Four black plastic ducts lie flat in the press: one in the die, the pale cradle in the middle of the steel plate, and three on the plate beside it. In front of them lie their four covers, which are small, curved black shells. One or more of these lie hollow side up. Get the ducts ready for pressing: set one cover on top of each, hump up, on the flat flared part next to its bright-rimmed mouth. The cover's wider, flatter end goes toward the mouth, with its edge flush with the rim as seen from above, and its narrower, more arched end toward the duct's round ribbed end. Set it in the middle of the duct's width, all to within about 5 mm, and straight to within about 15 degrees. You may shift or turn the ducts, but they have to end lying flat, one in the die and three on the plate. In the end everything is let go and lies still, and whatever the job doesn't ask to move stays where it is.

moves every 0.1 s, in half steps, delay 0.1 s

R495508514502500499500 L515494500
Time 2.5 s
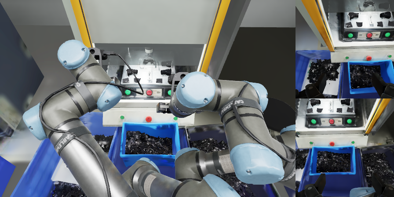C550 R526639354504588547600498497088 L454639385503588548600498496087

R493516527504500501500 L529486499
R483536560510500499500 L560468498
R477548583515498500500 L582456498
R473562607518498499500 L599448500
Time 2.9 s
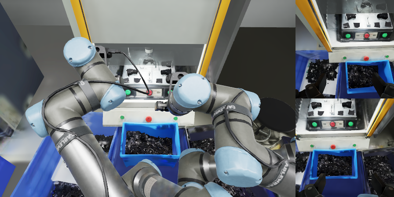C550 R524644363503585552600498497088 L463634385503588548600498496087

R470566612521498501500 L599450500
R470570618520500499500 L575460501
R468570618520500499500 L554470500
R468570618520500499500 L523486500
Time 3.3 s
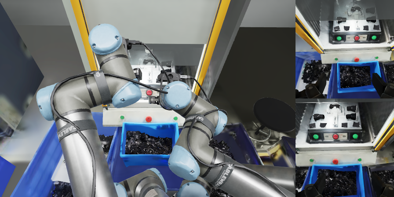C550 R518656384503578563600499497088 L478627384503588548600498496087

R467570617521498501500 L510494499
R470570618521498501500
R470570618520498499500
R467570617520500499500
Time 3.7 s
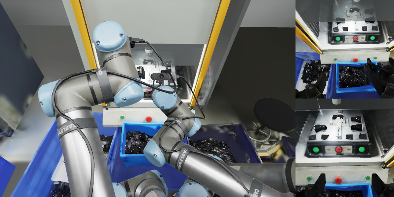C550 R513667402502570571600500498088 L479626384503588548600498496087

R467570617520500499500
R469570616521500501500
R470572618521498501500
R470566610518498499500
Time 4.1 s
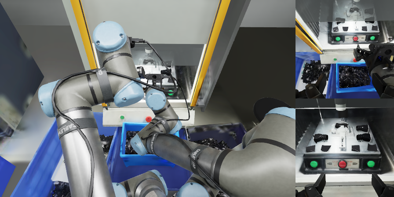C550 R506681427501558581600500498088 L479626384503588548600498496087

R472560603518498499500
R479544574513500501500
R485532554510500499500
R492514525
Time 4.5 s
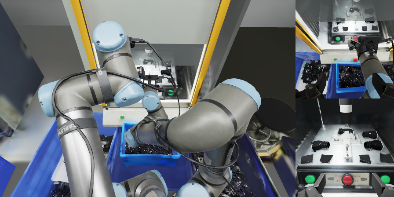C550 R502690441501551586600500499088 L479626384503588548600498496087

R497506511
hold
hold
R486502508501498502500
R473506516502496501500
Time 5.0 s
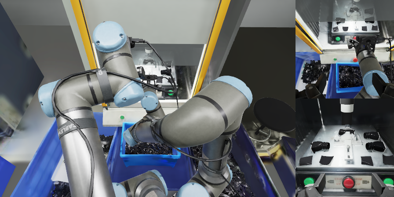C550 R501691443501550587600500499088 L479626384503588548600498496087

R439516535505488503489
R415522548507484502489
R390528561507480504479
R385532564509478504489
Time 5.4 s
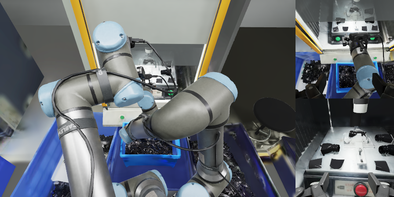C550 R488694451492547588600501508076 L479626384503588548600498496087

R386532562509478504482
R395530557509480504491
R422520542505486503489
R444516532503490503500
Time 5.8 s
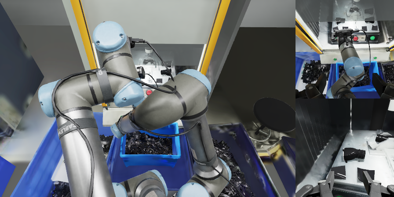C550 R469699462480541589598503520058 L479626384503588548600498496087

R473508514
R487506506
R500502500
hold
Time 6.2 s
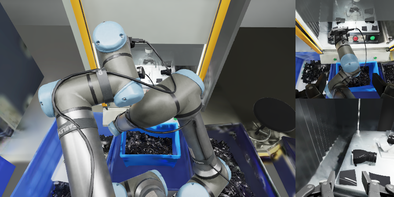C550 R465700463478541589597504522055 L479626384503588548600498496087

R498506507
R496512516
R492522531500498500500
R488530540
R490530534
